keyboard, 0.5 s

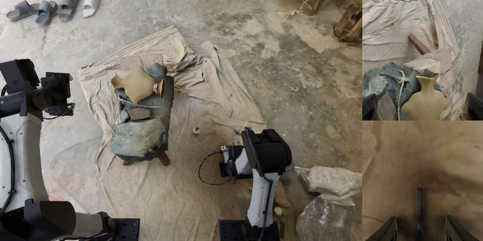R 217 1019 212, -4 96 27, 98 -1 17, 45. L -365 575 365, 0 76 65, 7 -65 76, 82. Camera 1031, 0 91 41, 100 0 0

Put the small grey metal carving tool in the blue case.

R> r24 x45
